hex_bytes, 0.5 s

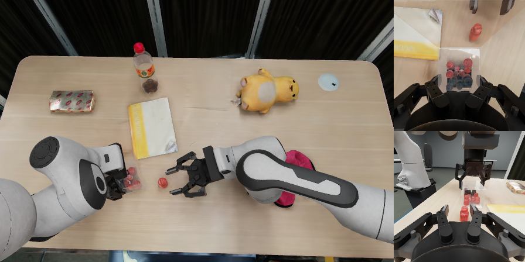R -82 831 173, -93 30 -23, -25 -2 97, 51. L -246 842 188, 19 98 6, 28 0 -96, 80. Camera 904, -1 93 38, 100 1 0

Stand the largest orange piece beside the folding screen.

7058A798C81877680963B800800800800800800872
